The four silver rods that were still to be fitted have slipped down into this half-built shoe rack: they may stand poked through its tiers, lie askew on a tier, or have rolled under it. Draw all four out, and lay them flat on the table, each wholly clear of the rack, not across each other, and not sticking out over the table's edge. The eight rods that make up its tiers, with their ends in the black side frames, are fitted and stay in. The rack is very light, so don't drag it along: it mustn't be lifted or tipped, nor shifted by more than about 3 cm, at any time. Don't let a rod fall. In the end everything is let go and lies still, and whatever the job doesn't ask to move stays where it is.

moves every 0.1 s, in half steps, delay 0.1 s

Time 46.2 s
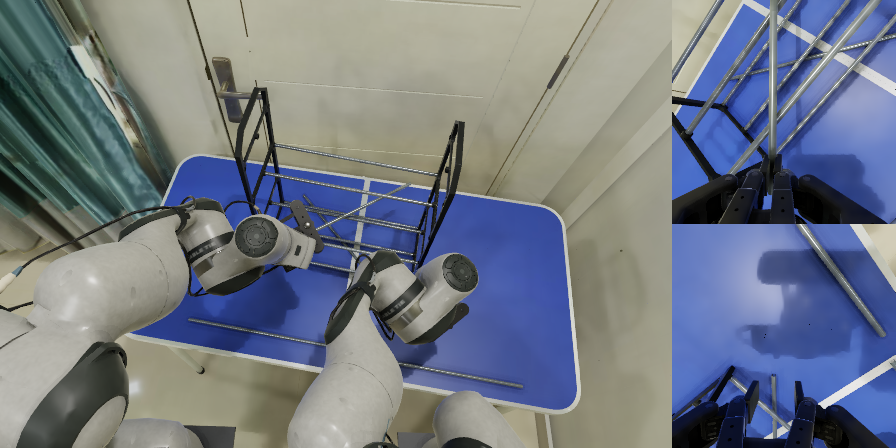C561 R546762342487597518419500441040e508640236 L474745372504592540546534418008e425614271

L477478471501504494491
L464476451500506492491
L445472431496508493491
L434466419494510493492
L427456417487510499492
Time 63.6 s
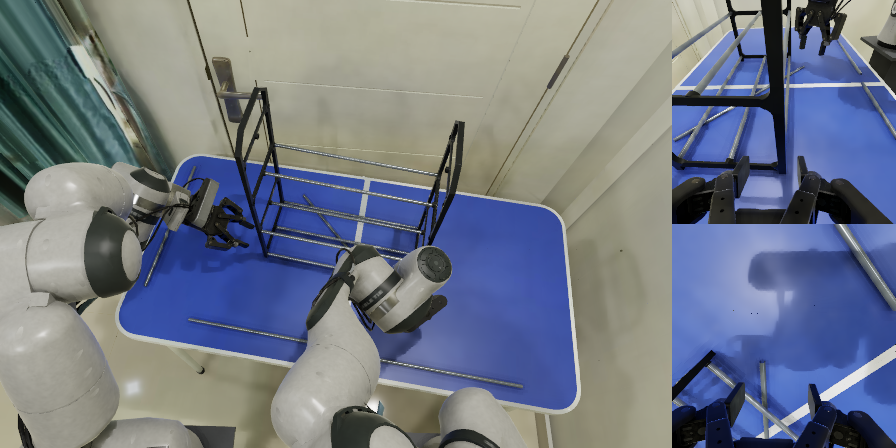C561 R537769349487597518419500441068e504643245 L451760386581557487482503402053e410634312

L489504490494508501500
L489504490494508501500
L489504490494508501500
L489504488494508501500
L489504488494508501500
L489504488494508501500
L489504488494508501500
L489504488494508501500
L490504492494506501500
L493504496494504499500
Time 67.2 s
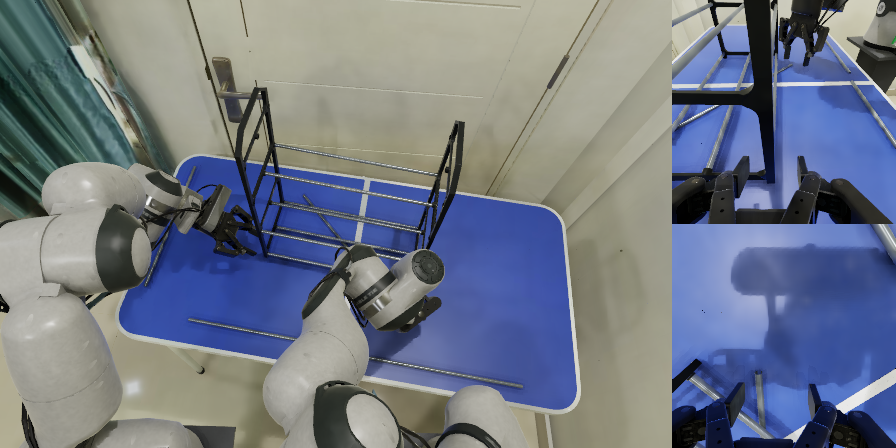C561 R536779351487598518419499442067e500648252 L456765382579557478475498403053e411638316

R492518520 L527516502506492499500
R492518520 L523514501504492499500
R494512518 L516510500504492499500
R494510518 L513508501504492499500
R494508516 L509504504504492499500
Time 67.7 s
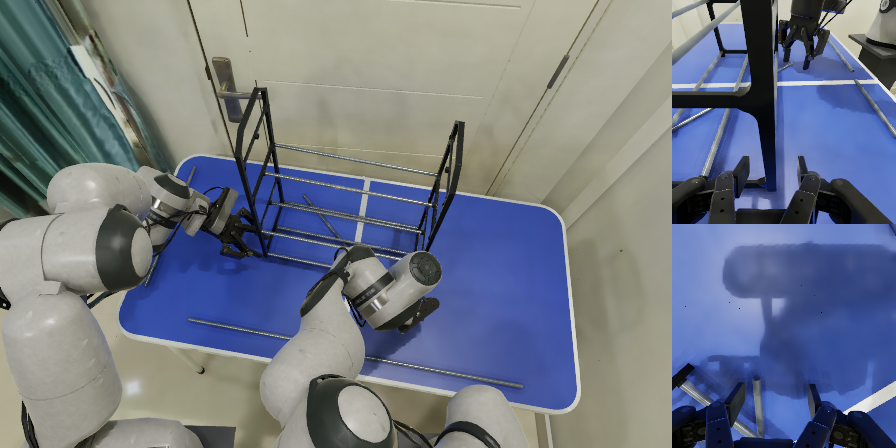C561 R536782352487598518419499442067e499650254 L459768382579557478474498403053e412639316

R494508516 L507504504504492499500
R493508514 L507502504506492499500
R495508515 L507502504506492499500
R495508515 L507502504506492499500
R495508515 L509502504506492499500
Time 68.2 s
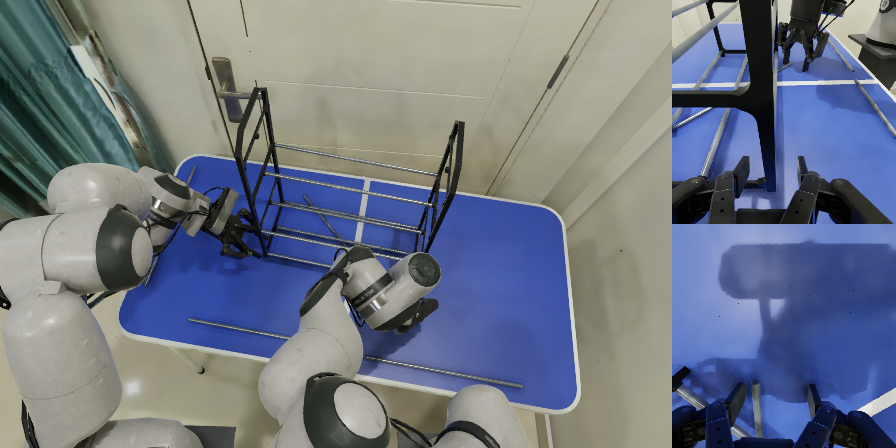C561 R536783352487598518419500442067e498652255 L459768382579557478474498403053e411639317

R493508514 L509502504506492499500
R493510514 L506502501504494499500
R500500500 L500500500500500500500
hold
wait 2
R500494500500500500461
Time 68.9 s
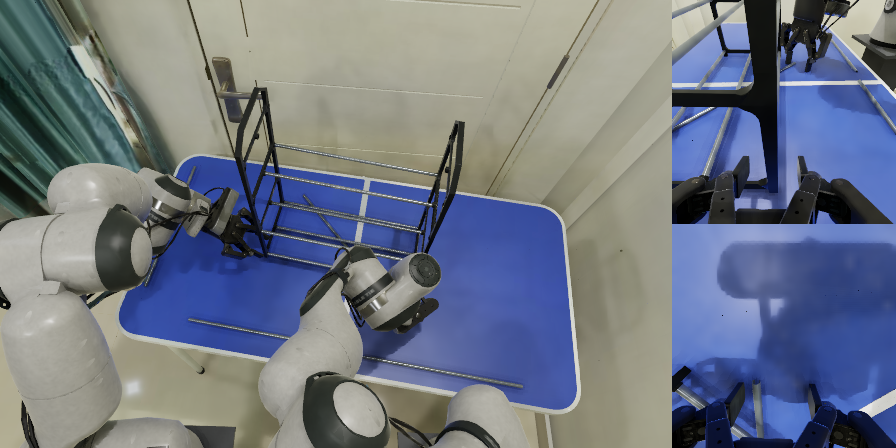C561 R536784353487597518419500442068e498652255 L460768382580557479476498403053e411639317

R500488500500500500461
R500486498500500500464
R501490496498500499460 L502500500500500500460
R500494492498500499460 L502500500500500500460
R502496491498500499466 L500502500500500500460
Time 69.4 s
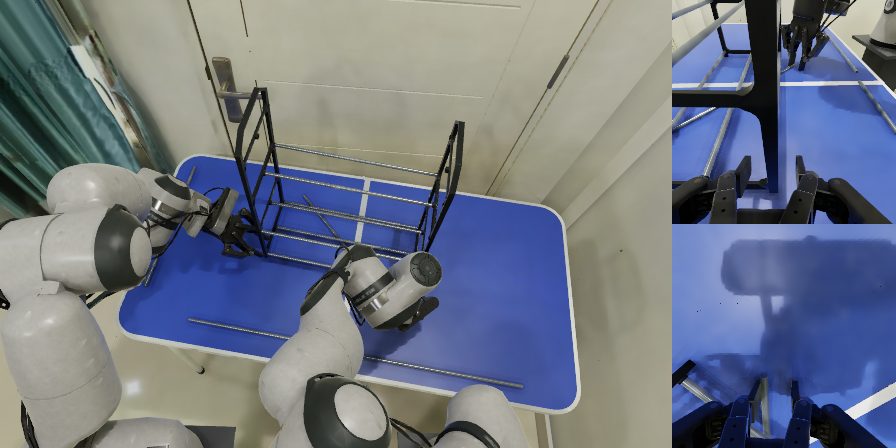C561 R536782354486597519419500442029e498651255 L460768382580557479476498403045e411639317

R502496489498500499476 L500502500500500500460
R499492488496500499485 L500502500500500500468
R500492490496500499493 L500502500500500500478
R500492490496500499493 L500502500500500500487
R500492490496500499493 L500502500500500500487
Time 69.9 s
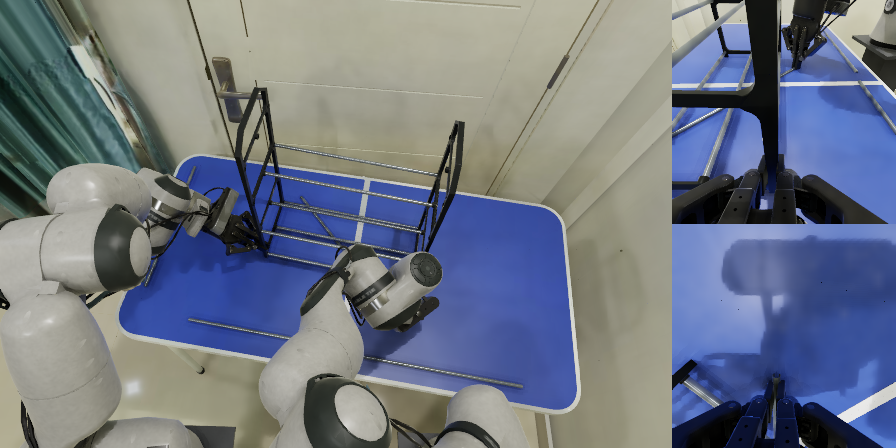C561 R536782354486597519419500442008e498651255 L460768382580557479476498403013e411639317

R500492490 L500502500500500500487
R498492490
R498492490
R496494493
R494494493
R495494495
R495494495
R495494495
R495494495
R495494495
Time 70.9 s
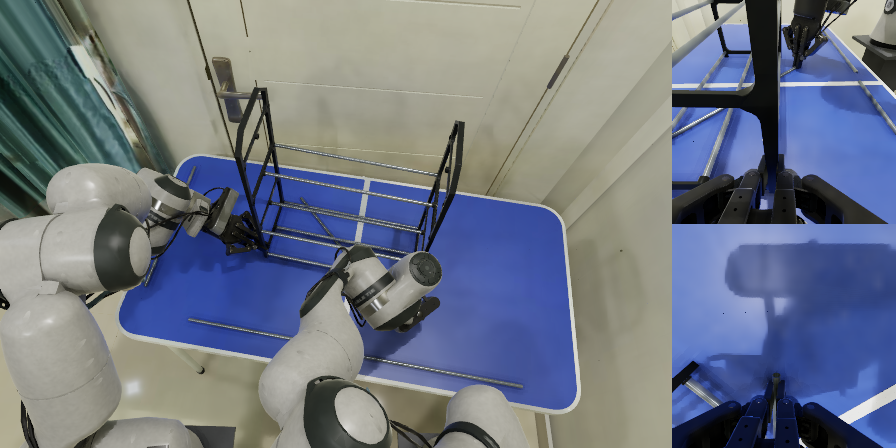C561 R536782353487597519419501441008e498651254 L460768382580557479476498403013e411639317

R495496495
R495498497
R495498497
hold
hold
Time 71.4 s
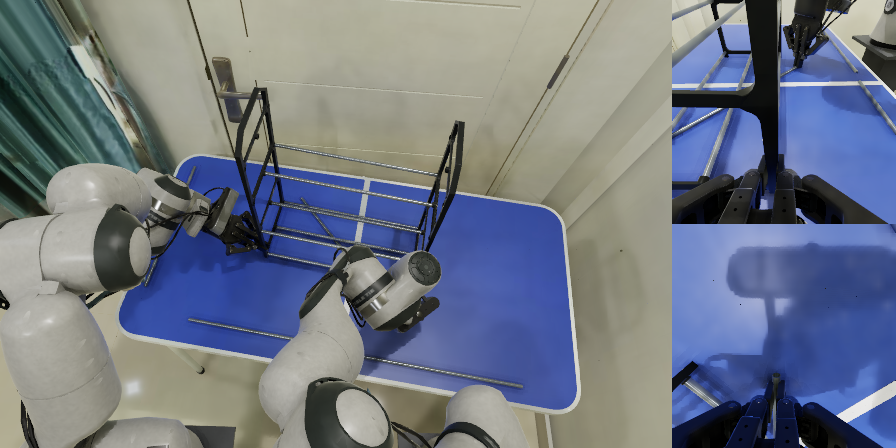C561 R536781352488598518419500442008e498651253 L460768382580557479476498403013e411639317

R498492500
R498486500498498500493
R496488501
R494492499
R495496497
R498496492
